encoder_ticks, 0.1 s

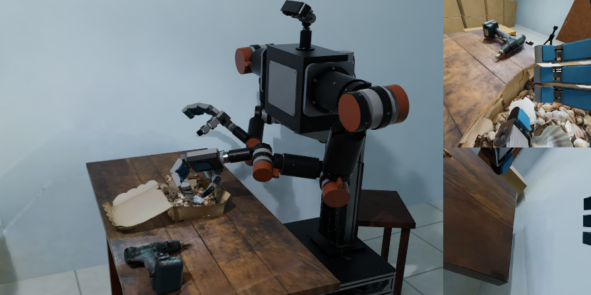R joints 86 -84 30 68 -97 -129 -30, 279 -490 131, 78 -2 -62, 0 100 -2, 141, tips -102 -34 150, -164 -200 127, -134 -218 125, -105 -237 123. L joints -86 -110 -67 95 -1 -22 -112, 470 109 79, 28 63 -72, 96 -17 22, 20, tips -100 70 132, -91 102 127, -63 115 124, -37 129 117. Camera 948 1675 859, -32 -88 -34, -94 34 0
3021,1092,2393,2823,943,578,1708,141,-102,-34,150,-164,-200,127,-134,-218,125,-105,-237,123,1074,799,1284,3132,2034,1792,769,20,-100,70,132,-91,102,127,-63,115,124,-37,129,117

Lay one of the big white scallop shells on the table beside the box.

3021,1092,2393,2823,943,578,1708,142,-102,-34,150,-164,-200,127,-135,-219,125,-105,-237,123,1074,799,1284,3132,2034,1792,769,27,-100,71,132,-90,101,127,-63,114,123,-37,128,117
